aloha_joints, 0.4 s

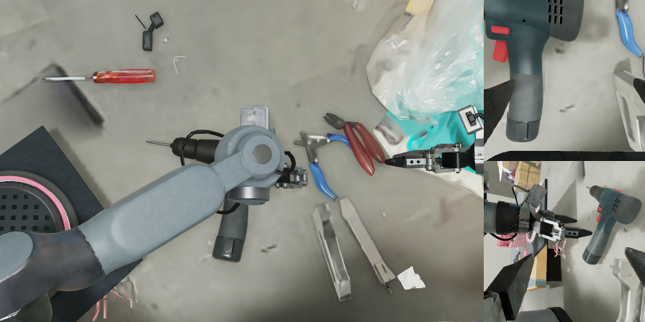R joints -44 14 -42 85 100 -14 -52, 323 -234 252, 31 88 -36, 20 -43 -88, 83. L joints 13 -68 59 -89 -125 32 -62, 365 -37 135, 5 -13 -99, -30 -95 11, 101. Camera 141 76 1336, 22 -7 -97, -28 -96 0
[0.231, -1.183, 1.033, -1.547, -2.187, 0.555, -1.090, 0.99, -0.773, 0.249, -0.725, 1.490, 1.742, -0.252, -0.899, 0.82]

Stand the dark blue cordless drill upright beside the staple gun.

[0.105, -1.243, 1.126, -1.354, -2.325, 0.705, -1.053, 1.00, -0.773, 0.249, -0.725, 1.490, 1.742, -0.252, -0.899, 0.83]
